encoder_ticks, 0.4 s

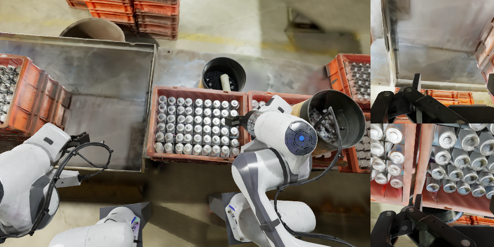R joints 1 -56 11 -158 6 128 5, 368 -239 340, 43 -2 -90, 0 100 -3, 88. L joints 2 -63 8 -161 6 126 4, 349 361 360, 48 1 -88, 1 100 2, 88. Camera 169 27 1027, 27 -8 -96, -10 -99 5
2055,1414,2176,251,2114,3504,2102,88,2069,1326,2135,221,2116,3486,2093,88

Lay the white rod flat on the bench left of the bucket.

1966,1902,2207,645,2038,3396,2121,88,2069,1326,2135,221,2116,3486,2093,88
